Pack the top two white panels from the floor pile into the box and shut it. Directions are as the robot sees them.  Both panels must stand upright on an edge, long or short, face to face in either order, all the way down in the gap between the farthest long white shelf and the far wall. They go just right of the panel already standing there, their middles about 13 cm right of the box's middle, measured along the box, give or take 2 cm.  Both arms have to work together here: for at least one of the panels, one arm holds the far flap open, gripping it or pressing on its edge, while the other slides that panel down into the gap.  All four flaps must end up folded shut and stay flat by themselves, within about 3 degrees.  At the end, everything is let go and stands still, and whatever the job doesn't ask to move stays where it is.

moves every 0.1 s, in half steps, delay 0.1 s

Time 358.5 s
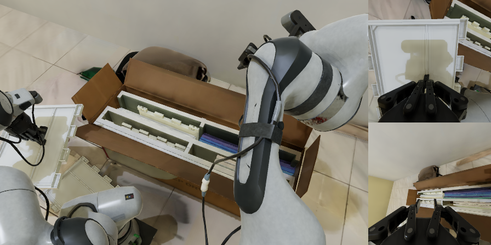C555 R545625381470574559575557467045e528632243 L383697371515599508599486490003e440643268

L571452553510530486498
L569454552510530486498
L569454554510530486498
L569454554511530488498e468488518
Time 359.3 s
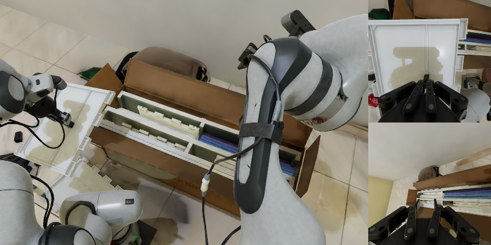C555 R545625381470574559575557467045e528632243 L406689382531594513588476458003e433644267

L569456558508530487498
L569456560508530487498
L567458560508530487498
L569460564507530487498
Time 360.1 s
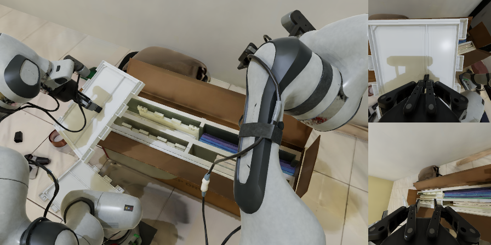C555 R545625381470574559575557467045e528632243 L431680392549587510564472429003e424642271

L567468567508528487498
L572468561508528487498
L576470556510528486498
L573472552508528487498
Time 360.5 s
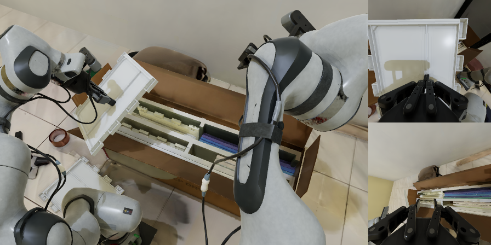C555 R545625381470574559575557467045e528632243 L444676396557582506549472418003e420640276

L577474545508528487498
L582474541510528484498
L579476538508526487498
L581480531510528486498
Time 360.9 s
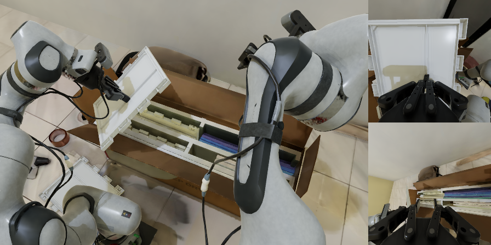C555 R545625381470574559575557467045e528632243 L456673398564577501533474409003e417639279

L586482525510528486498
L587484523508528487498
L592488519508526487498
L595490516508528487498
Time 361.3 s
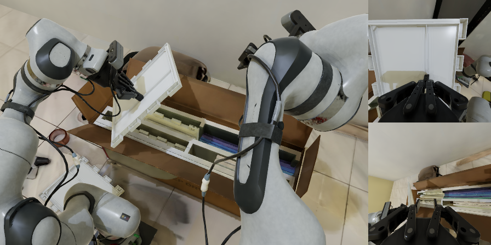C555 R545625381470574559575557467045e528632243 L470670396569572493513478403003e414639283

L597492513508526487498
L598494513510528486498
L600494512510528486498
L598494513510526486498
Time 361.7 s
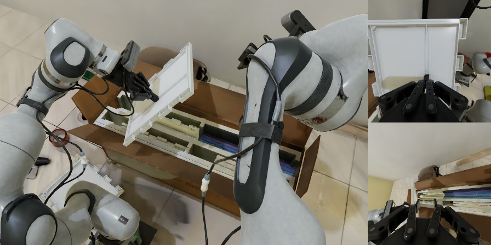C555 R545625381470574559575557467045e528632243 L484668393573567486495484401003e412638286

L600494512508526487498
L604494511508528487498
L602494512508528487498
L599496515509526489498
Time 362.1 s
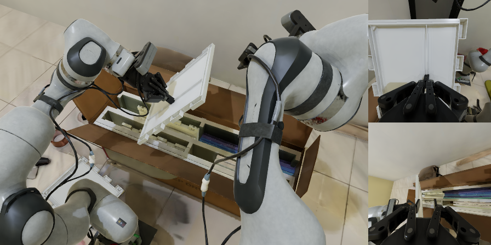C555 R545625381470574559575557467045e528632243 L495667390575563478480490402003e411637290

L588494518508522491498
L576492522506518492498
L565490526505514494498
L557490528503510495498e536478547
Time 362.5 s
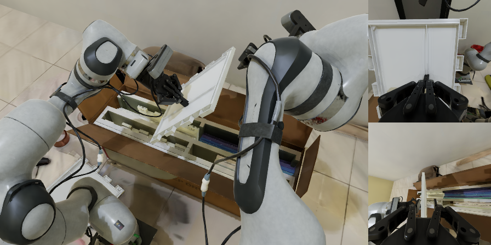C555 R545625381470574559575557467045e528632243 L507666387575559471466496406003e411635296

L545492530501506497498
L541494529501504497498
L537496530502504499498
L537494530
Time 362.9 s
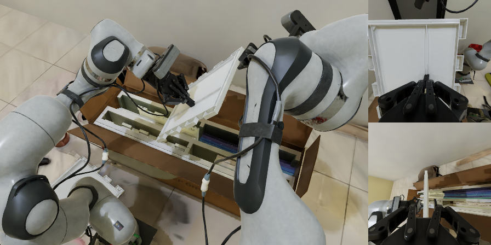C555 R545625381470574559575557467045e528632243 L511666386575558469462499407003e413634298

L539494530500504500498
L541494529499504498498
L541496529
L534498529
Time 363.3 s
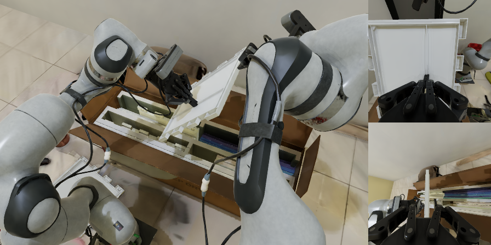C555 R545625381470574559575557467045e528632243 L513665386575557467460500408003e413633298

L529498531
L525496532
L523496533
L523496533
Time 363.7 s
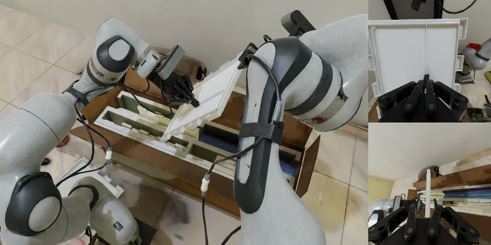C555 R545625381470574559575557467045e528632243 L514665386575557467459501409003e414633300

L522500529
L517502522
L509504514
L502502506
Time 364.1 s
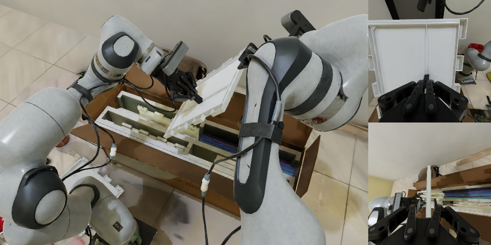C555 R545625381470574559575557467045e528632243 L517665389575557467459500409003e416632302

L496498499
L492496494
L493496492
L494496489
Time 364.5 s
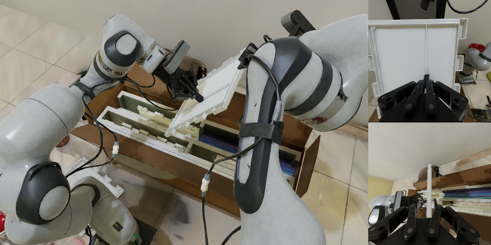C555 R545625381470574559575557467045e528632243 L517665391575557467460500408003e417631304

L496496489
L496496489
L496498489
L497500490
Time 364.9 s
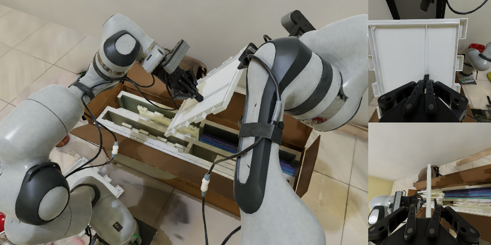C555 R545625381470574559575557467045e528632243 L517665391575557467460500408003e417631304

L498502492
L498504494
L499506496
L499504498
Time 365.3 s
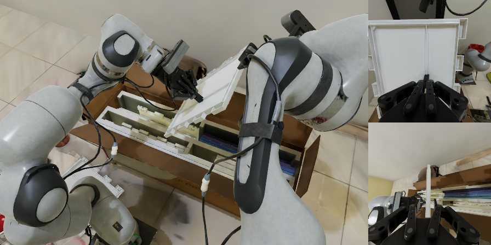C555 R545625381470574559575557467045e528632243 L517665390575557467460500408003e416632303

hold
hold
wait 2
R496508508500500500491
R492518515500500500491
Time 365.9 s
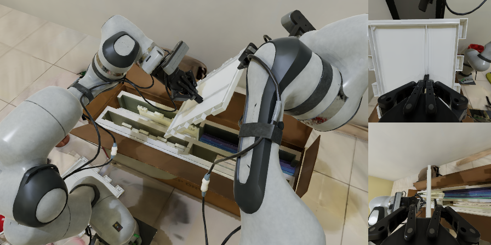C555 R545625381470574559575557467045e528632243 L517665389575557467460499409003e416632303

R489532524500500500491
R486540534
R491534530
R490532528
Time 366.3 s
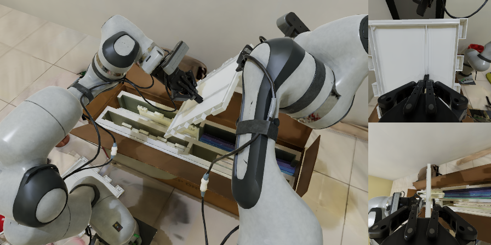C555 R544628384469575558575557466036e528631243 L517665389575557467460499409003e416632303

R491526524
R493524523
R492520521
R493520519
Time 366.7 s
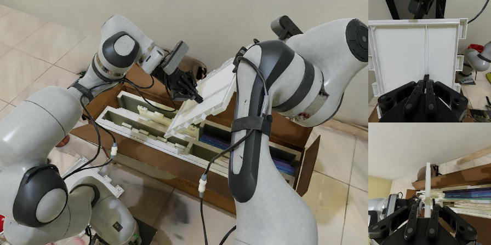C555 R543632386470576558575556466036e528631244 L517665389575557467460499409003e416632303

R493518519
R493518519
R493518519
R495514516
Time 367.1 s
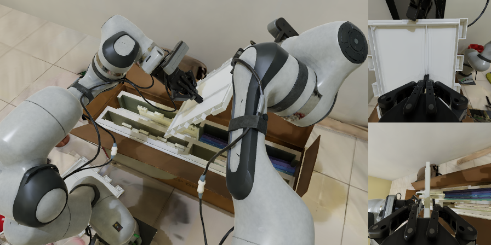C555 R542634388470576558575556466036e528631244 L517665389575557467460499409003e416632303

R496508514
R497504511
R499502509
R499502509
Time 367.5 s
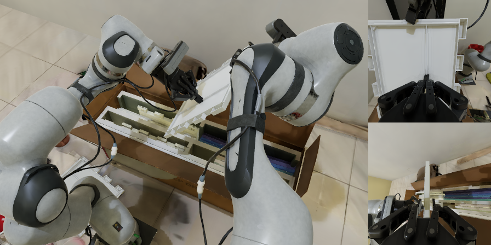C555 R542636389470576558575556466036e528631245 L517665389575557467460499408003e416632303

R499502509503500501464
R498502507503498501464
R497502505503498501464
R497500503503498501481
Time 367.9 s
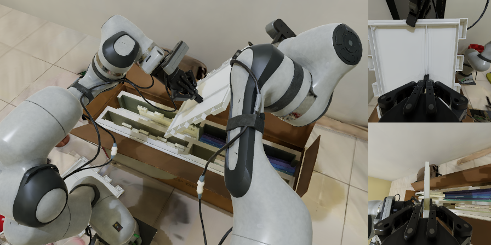C555 R542636390470575558575556466017e528631245 L517665390575557467460500408003e416632303

R496500501503498501483
R496500501501498502483
R496500499501500502483
hold
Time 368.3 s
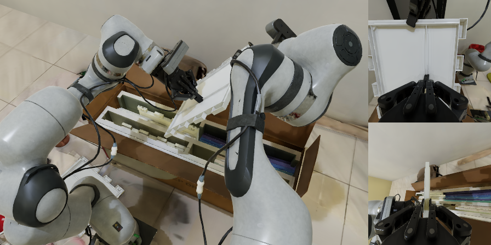C555 R542636390470575559575557467017e528631245 L517665390575557467460500408003e416632303

hold
hold
hold
hold
L499502496
L499502496
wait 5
L501500496502504499522
L501500496502502499522
L501500497502502499522
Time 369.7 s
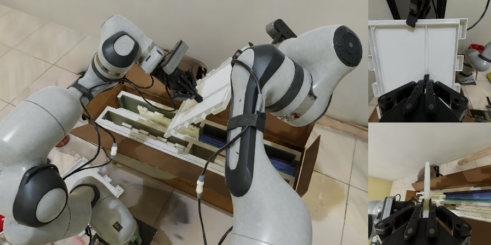C555 R541636390469575559575557467017e528631245 L517665390575557467460499408009e416632303

R503494497 L501504504502500499509
R507488496 L498506507
R510488497 L499506509
R510488497 L499506509
R510488497 L499506509
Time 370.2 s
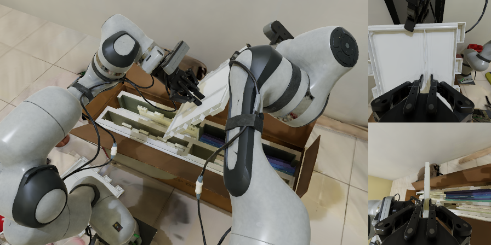C555 R540637390469575559575557467017e528631244 L517664389575557466459500409025e416632303

R508492499 L499506509
R506494500 L499506509
R505498503 L498506507
R503502503 L499506504
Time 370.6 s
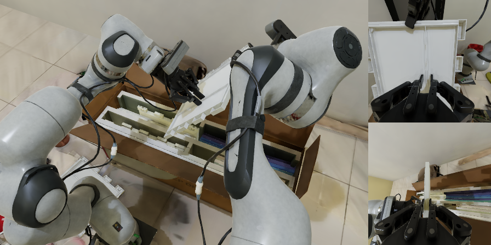C555 R541635390469574559575558467017e528631244 L517664389575557466459500409025e416632303

R503502503 L501506504
R503504503 L488494508501500502526
R503504503 L473482515501500502526
R501504504 L452466526501500502526
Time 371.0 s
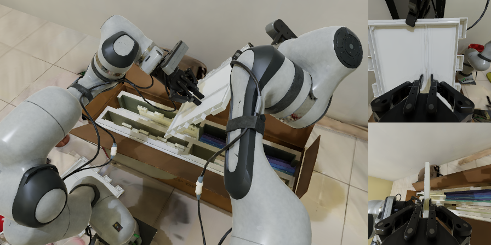C555 R541635390469574560575558467017e528631244 L517665390575557467460500408031e416632303

R501504502 L433452534501502502513
R501504502 L432452532
R502504506499494496490 L439468551
R502504508499490496490 L446488567500504506500
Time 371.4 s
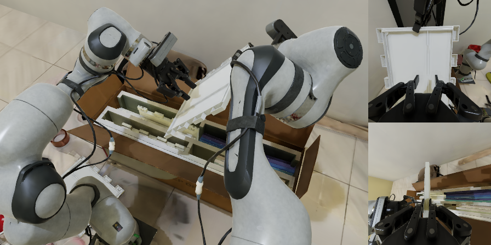C555 R541635390469574560575558467017e528631244 L507658394577555468461502408050e416632305

R503504510500488494490 L459502570498504507500
R506504513501480491490 L470518579499504509500
R507504515503474489490 L478526584499504509500
R507504517505470488490 L482530590500504506500
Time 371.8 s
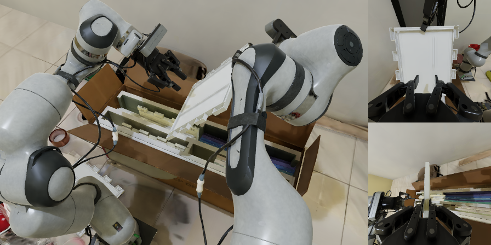C555 R542636391468575558578556471017e529631246 L501660405577556468461501408050e419630311

R505502515503476491490 L491520564499504504500
R501500516503474491490 L493516565
R499500517505470488490 L495512569
R501502516504466486490 L492512580
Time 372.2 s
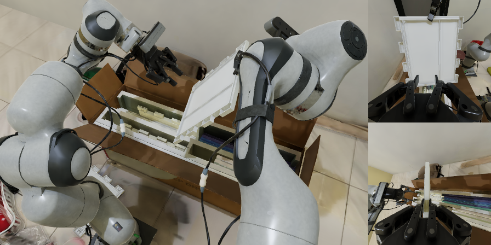C555 R543637393466575556582553479017e531630249 L498666415575558469461501408050e425629319

R500500515503472491490 L497506564497504497500
R503502516503472489490 L498510568
R502502518505470488490 L500512573
R502502518506466486490 L495516583
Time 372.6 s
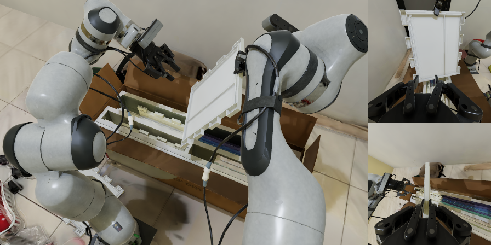C555 R544638394463576553587549490017e534629252 L496670424575558469461501408050e432629328

R500500515505472490490 L498510566
R503502516505472488490 L495514571
R503502516505470488490 L493514578
R504502518504466486490 L486516588
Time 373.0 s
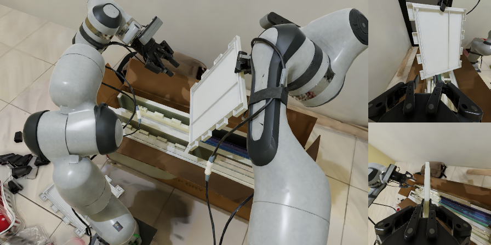C555 R545638397460577550589545502017e536628256 L495674434575558468460501408050e439631338

R501500516503474489490 L488512569
R502500518505472488490 L489518573
R502502518505468488490 L493520576496504501500
R504502518506466486490 L491520583
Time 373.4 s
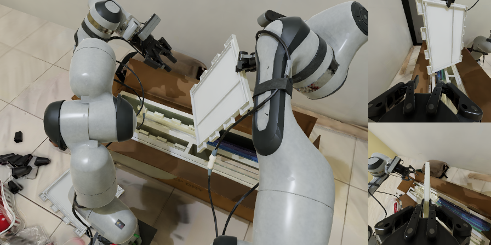C555 R545639399458578547591540514017e539628260 L492678444575558468461501408050e445636349

R507504521505460484490 L490530589493500504500
R506504525507456483490 L495538592489498506500e509574608
R503502524506464486490 L501530571491498505500
R507504527505462484490 L511530562484494509500
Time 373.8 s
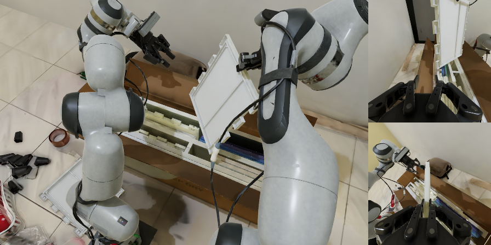C555 R547640401456580541589533532017e542628267 L490685458574559469462498407050e449644362

R507504527507458481490 L519528553477488514500
R507506527509452481490 L531530545471482520500
R508506531508448479490 L539536538467478523500
R511514534508448479490 L542540535466476525500
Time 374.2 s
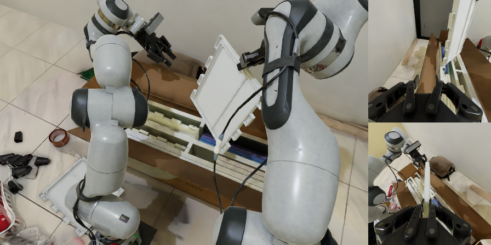C555 R548641404455582536584526547017e544628274 L492691464571563468469487406050e450649369

R512518538508448479490 L544542534464474526500
R513526540508448479490 L545544536465472528500
R513532540510448478490 L548548537467472527500
R513536540510446478490 L548548537467472527500
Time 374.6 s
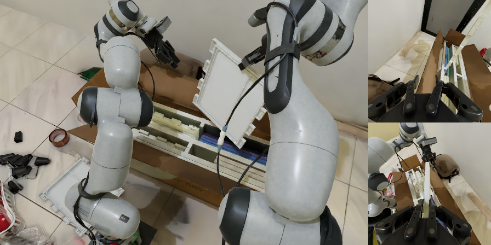C555 R551646409456585527571515569017e548631285 L497700469566567466486466407050e453656375

R512540538510446478490 L549548535467472527500
R510538537508448479490 L547546523473478521500
R510538537508450479490 L545544511480482515500
R505528530507460483490 L541538497488488508500
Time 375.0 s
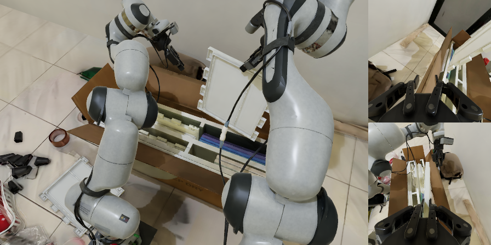C555 R553652413458588521556506583017e550633293 L502708472561570464501454411050e456662380

R501518523505470488490 L538530488493492504500
R498508513504478492490 L532522482494494502500
R498502507504482492490 L524518478494494500500
R497498503503486495490 L516512476496496499500
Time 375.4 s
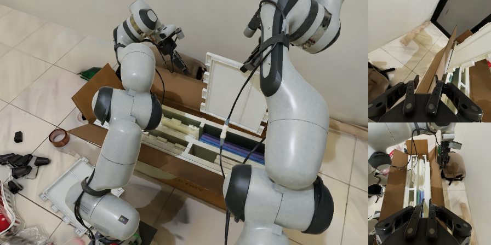C555 R554656417460590518546502589017e552636299 L507714472560571464504452413050e459664380

R496498499503488495490 L511506476
R494498500501490496490 L509500476
R494500500501492496490 L509500474
R494500500501492496490 L509502474e502468474
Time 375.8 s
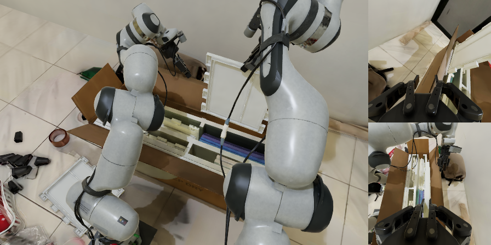C555 R554655417461590518543501590017e552637300 L509717471560571463505451413050e461663379

R494500502501494497490 L509502474e500470475
L505498477498500501460
L503492478497500499460
L502490480498500501460
